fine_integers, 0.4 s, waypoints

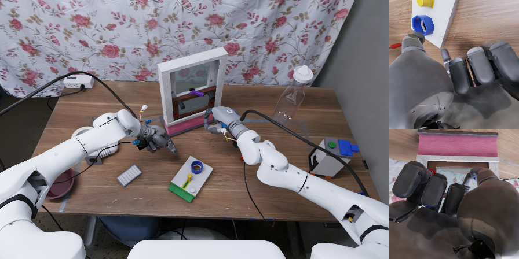R 589 -30 192, 23 51 -83, -97 12 -20, 0, tips -30 -163 225, -30 -167 226, -13 -144 135, 8 -147 132, 29 -154 129. L 507 87 107, -52 -56 -64, 66 21 -72, 40, tips -62 141 225, -62 190 226, -25 147 126, -5 153 128, 13 161 121. Camera -9 17 968, 59 -1 -81, 1 -100 2
58875,-3011,19158,-17557,18814,2997,0,-2973,-16343,22496,-2990,-16701,22649,-1271,-14357,13457,785,-14700,13169,2857,-15373,12891,50650,8743,10727,-14099,-23123,12368,3958,-6179,14132,22547,-6208,19043,22618,-2493,14733,12596,-513,15347,12813,1278,16078,12053

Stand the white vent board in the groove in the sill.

51647,-1698,12678,-22671,18900,903,0,-2975,-16335,22503,-2985,-16687,22641,-1274,-14362,13449,785,-14700,13169,2857,-15373,12891,52656,8110,12867,-18358,-24021,6567,4241,-6140,14215,22534,-6206,19037,22617,-2494,14733,12595,-513,15347,12812,1278,16078,12053
